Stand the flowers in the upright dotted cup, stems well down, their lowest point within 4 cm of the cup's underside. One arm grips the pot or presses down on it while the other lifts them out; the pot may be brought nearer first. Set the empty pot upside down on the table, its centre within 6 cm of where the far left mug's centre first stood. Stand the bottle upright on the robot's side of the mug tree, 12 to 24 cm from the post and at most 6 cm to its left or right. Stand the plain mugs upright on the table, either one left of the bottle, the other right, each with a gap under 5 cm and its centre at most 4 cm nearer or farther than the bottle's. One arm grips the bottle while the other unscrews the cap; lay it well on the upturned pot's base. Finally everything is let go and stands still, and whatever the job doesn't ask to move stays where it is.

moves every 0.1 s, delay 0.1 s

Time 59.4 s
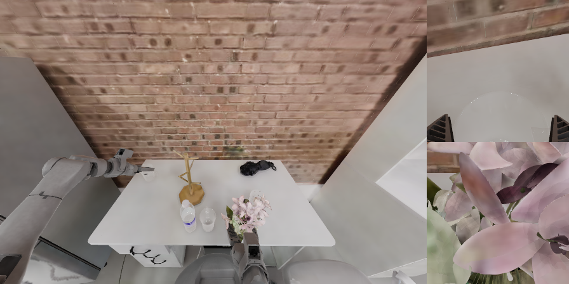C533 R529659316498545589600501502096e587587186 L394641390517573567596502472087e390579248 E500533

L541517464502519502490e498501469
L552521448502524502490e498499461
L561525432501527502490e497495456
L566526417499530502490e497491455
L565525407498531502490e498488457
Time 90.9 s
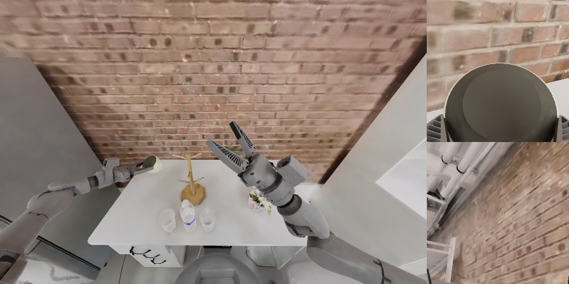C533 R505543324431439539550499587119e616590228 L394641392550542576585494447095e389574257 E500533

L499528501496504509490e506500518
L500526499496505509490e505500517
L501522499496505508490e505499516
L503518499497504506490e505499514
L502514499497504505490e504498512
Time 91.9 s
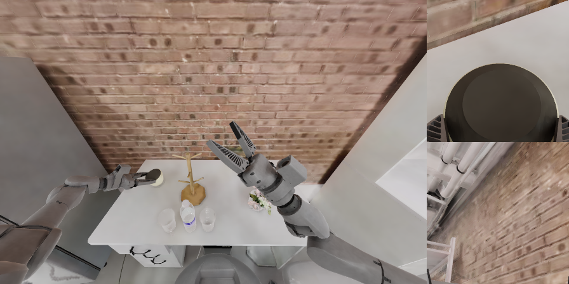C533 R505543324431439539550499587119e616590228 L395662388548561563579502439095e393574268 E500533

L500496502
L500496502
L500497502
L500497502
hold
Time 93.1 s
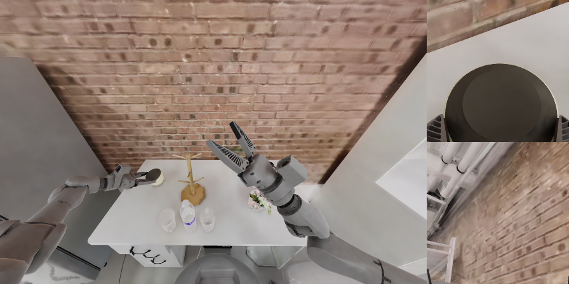C533 R505543324431439539550499587119e616590228 L395662389548560564579503439095e393574270 E500533

L501504498499500501525
L500504497499500501523
L498504497499500500505e500497503
L498504498e500496505
L499498502
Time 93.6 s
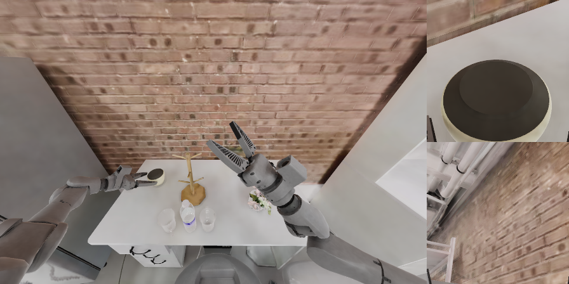C533 R505543324431439539550499587119e616590228 L396663389548561563578502438118e393574270 E500533

hold
L504486488
L509473477
L514475461e478495433
L516482456496502501500
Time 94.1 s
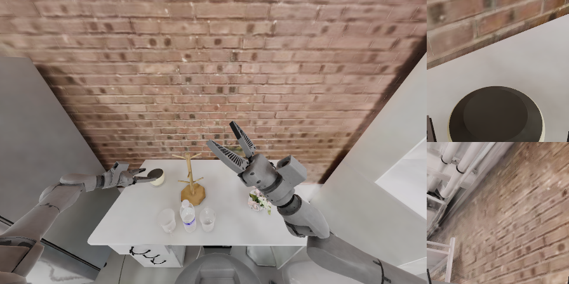C533 R505543324431439539550499587119e616590228 L397652387548558566579504439118e390574258 E500533

L515482459496501501500
L515480462497501501500
L516482461497501500460
L516481462497501500460
L512495474497501500469
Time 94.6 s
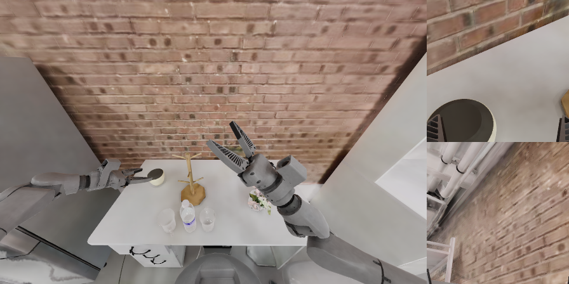C533 R505543324431439539550499587119e616590228 L403635371547559565579505439088e384567235 E500533

L507508486497501499495
L502507496
L502505498
L502504499
L502503499
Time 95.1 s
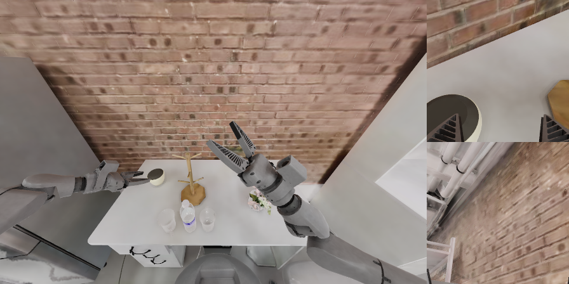C533 R505543324431439539550499587119e616590228 L405635366548561563578503438070e383565230 E500533

hold
hold
R497504500499500498500e501498499
R488516502496499495500e503497500
R476534505493498490500e506494501
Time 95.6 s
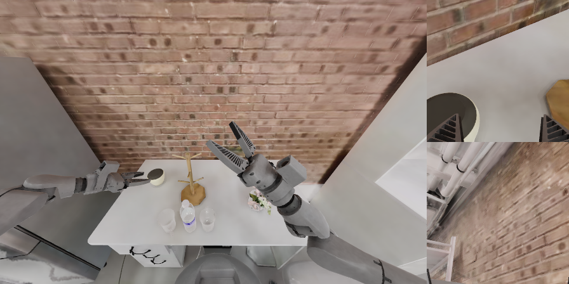C533 R503545325429441539549499587119e617589229 L405635367548560563578503438070e383565230 E500533

R467552505490496485500e508492502
R464566503488495480500e510490503
R464580499487495477500e511487502
R469592494486496475500e512486503
R477601489485496473500e512485503
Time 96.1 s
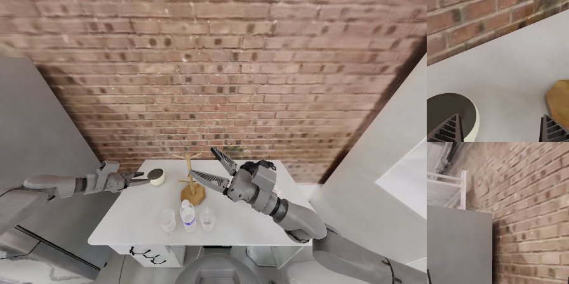C533 R489575325413473542543501590119e621585230 L405635367548560563578502438070e383565230 E500533

R488602484486496472500e512485504
R499601480487496473500e511485503
R509595478489497474500e510486504
R516583478490497476500e509487503
R519568480492498480500e507489503
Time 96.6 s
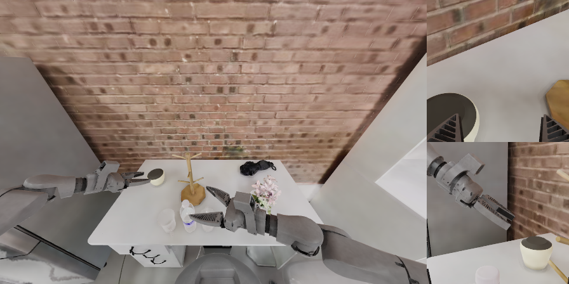C533 R488623316410523537538502592119e626579232 L405635367548560563578502438070e383565230 E500533

R518550485494499485500e505491502
R512531489497499491500e503495501
R506513495499499496500e501497500
R503505498
R502503499
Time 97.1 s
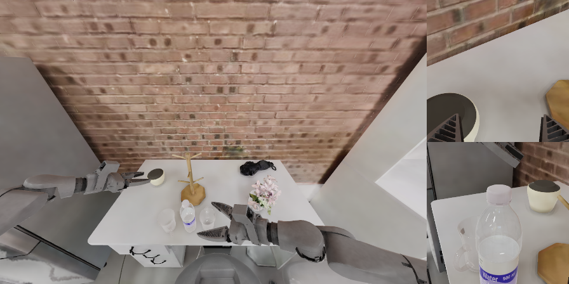C533 R493640311415541533536501593119e628576233 L405635367548560563578502438070e383565230 E500533

R502503500
R502503500
R502502500
hold
hold
hold
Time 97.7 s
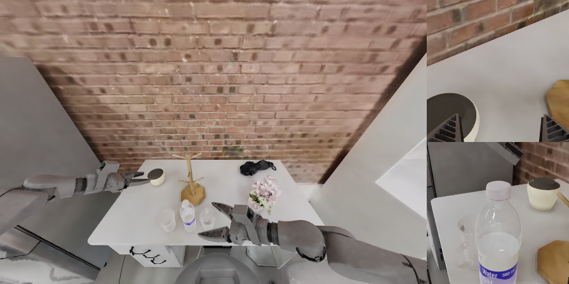C533 R494640311415542533536501593119e628575233 L405635367548560563578502438070e384566229 E500533

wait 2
L507504498e501502496
L527512493503501500500e504508488
L553520485506502498500e509515476
L575519476509502495500e513519466
L584506471511500492500e516518458
L582489468512497489500e518513454
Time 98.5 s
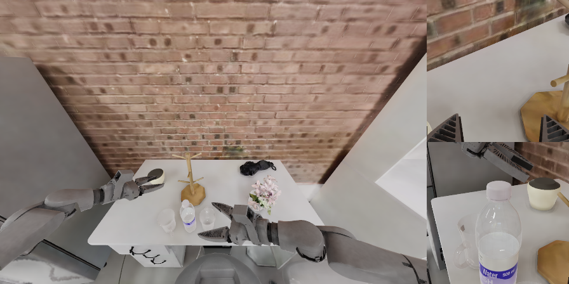C533 R494640311415542533536501593119e628575233 L428640362552551569577507437070e387570221 E500533

L569475470511494487500e518508456
L549470475509493488500e516504463
L527478484505495492500e511501475
L510491492502498496500e505500489
L501499498
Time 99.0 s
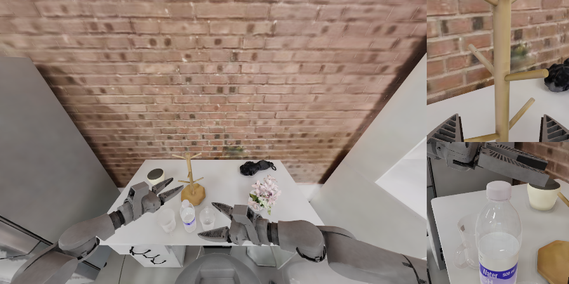C533 R494640311415542533536501593119e628575233 L454629352553531579583503444070e395574205 E500533

L499501499
hold
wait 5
L503503506e500504505
L512509522500499500500e502516519
L523514541e505528537
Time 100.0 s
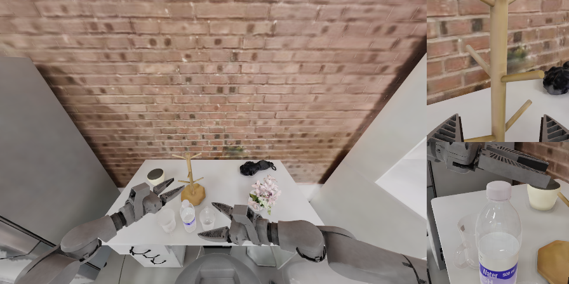C533 R494640311415542533536501593119e628575233 L456630353553530580583502444070e395576207 E500533

L529513552e507532549
L528507552e506526549
L518501539e504516536
L505497521e501506518
L498498507
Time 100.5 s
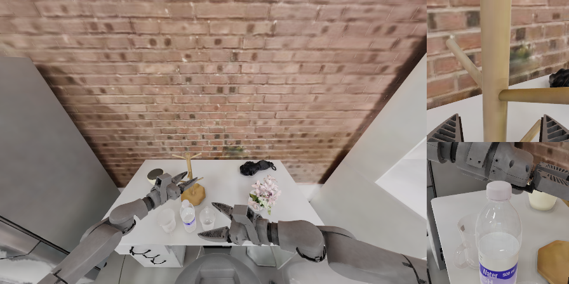C533 R494640311415542533536501593119e628575233 L469636371552530580583502445070e398587224 E500533

L498501502
L498501501
L498501501
L499501501
hold
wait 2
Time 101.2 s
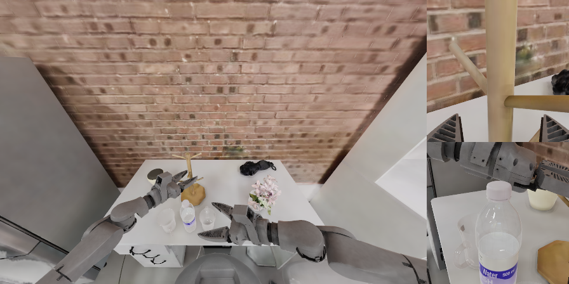C533 R494640311415542533536501593119e628575233 L469636372552530580583502445070e397587225 E500533

hold
L499500500500500501460
L500500500500500501460
L501499500500501500460
L500499500500501500473
L500499500500500500479
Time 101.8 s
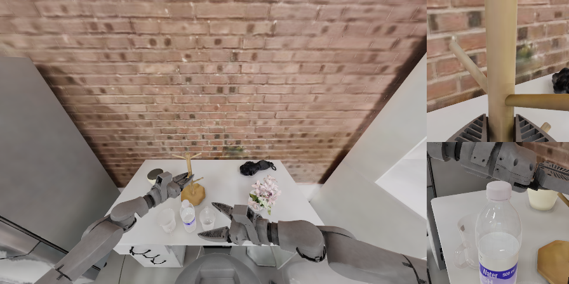C533 R494640311415542533536501593119e628575233 L468636373552530580583503444021e397587225 E500533

L500499499500500500479
L500499499500500500479
L500497500
L501495500
L499495499500507499490
L498498498500514499490
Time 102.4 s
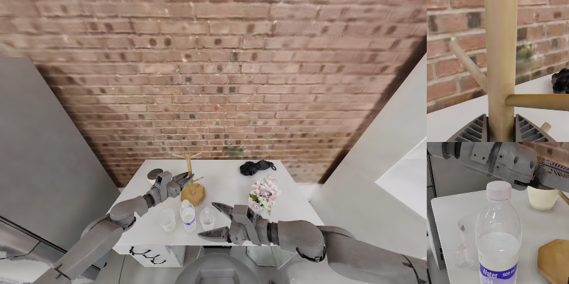C533 R494640311415542533536501593119e628575233 L469636372556531577581502441021e396586227 E500533

L495497502501510501490
L495496503501509501490
L498496500501513500490
L496496502501511500490
L496495504501509500490
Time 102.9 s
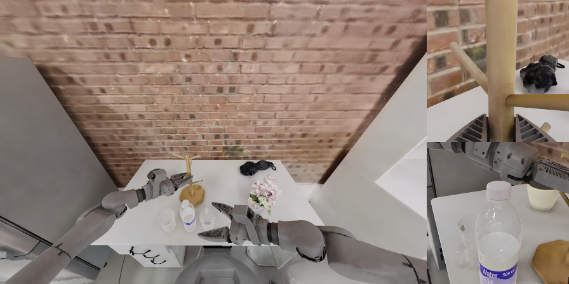C533 R494640311415542533536501593119e628575233 L468636371569531565568502427021e393583235 E500533

L498496502501511500490
L497496502501512500490
L496495504501507500490
L496495504501506500490
L498497500501510500490
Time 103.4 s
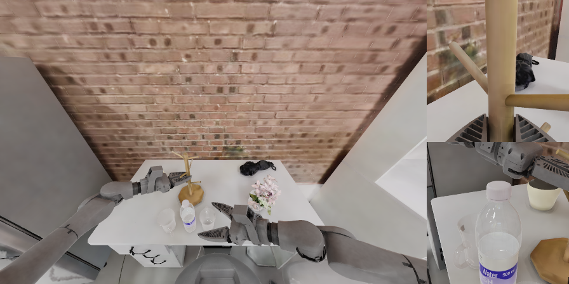C533 R494640311415542533536501593119e628575233 L467636370579531553555502416021e392582246 E500533

L497496502501511500490
L497495505501507500490
L499496505
L500500502
L501503500
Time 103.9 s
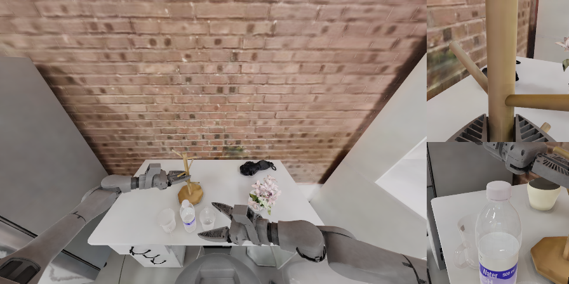C533 R494640311415542533536501593119e628575233 L466635371585531544545502411021e393581254 E500533

L501502500e497494504
L501500500501500500540e496493503
L497499502501499501540
L499500501500500500540
L501501499499500500517
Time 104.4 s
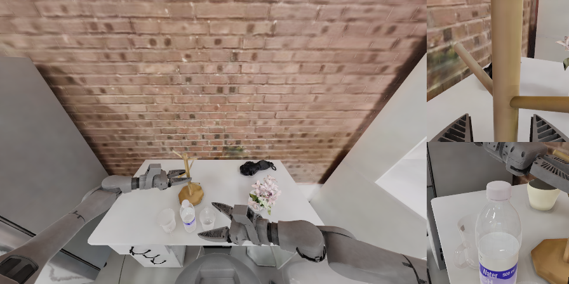C533 R494640311415542533536501593119e628575233 L466636371585531544545503411061e392580255 E500533

L501500499500500500508
hold
hold
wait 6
L495499497e497496500
L483496487499501499500e491485498
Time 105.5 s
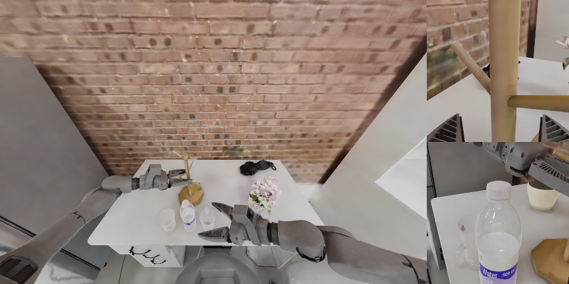C533 R494640311415542533536501593119e628575233 L466636370585530544545503411068e392579255 E500533

L467494477e484473497
L453491473e480463497
L447489474e482459498
L450488480500500503500e486463500
L464491488501500503500e492475500
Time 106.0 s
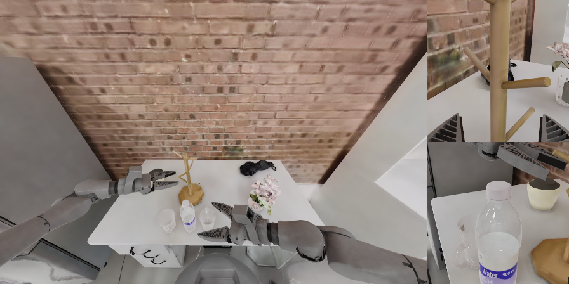C533 R494640311415542533536501593119e628575233 L448629360585529543545502411068e385566253 E500533

L484498493e497489500
L496501497
hold
hold
hold
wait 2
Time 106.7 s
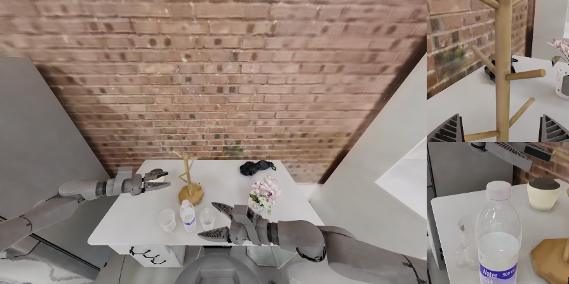C533 R494640311415542533536501593119e627576233 L441628358585530544545503411068e383560254 E500533

hold
R498504504e496507500
R492514515e486523503
R478524525e473541511
R460524531500498501500e461551523
R445516528501494501500e455550534
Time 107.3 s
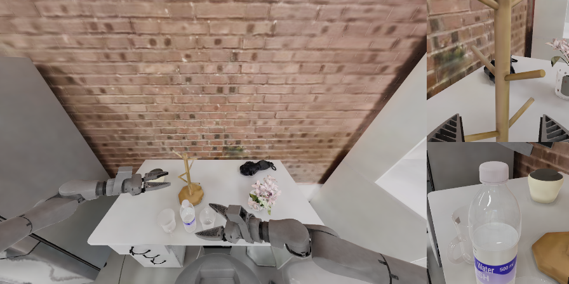C533 R488649315415543531535502594119e621585235 L441628358585530543545503411068e383560254 E500533

R442507521502492501500e457539537
R456500514503493501500e470524528
R479497509502497500500e486510515
R494498504
hold
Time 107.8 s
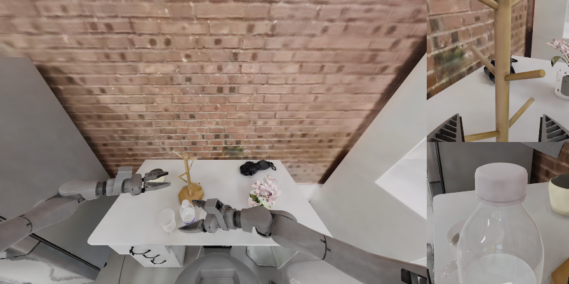C533 R470653321413542524527501596119e606600246 L441628358585530543545503411068e383560254 E500533

R499499499
hold
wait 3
R500500500500500501460
R500500500500500501460
R500500499500500500460
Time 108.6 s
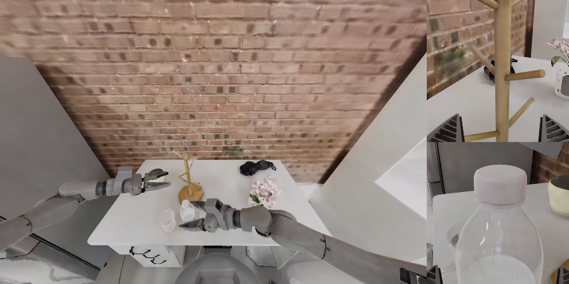C533 R469653321412542524527501596075e606600246 L441628358585530543545503411068e383560254 E500533

R499500498500500500460
R499500499500500500460
R500500500500500500460
R500500500500500500460
R500500500500500500460
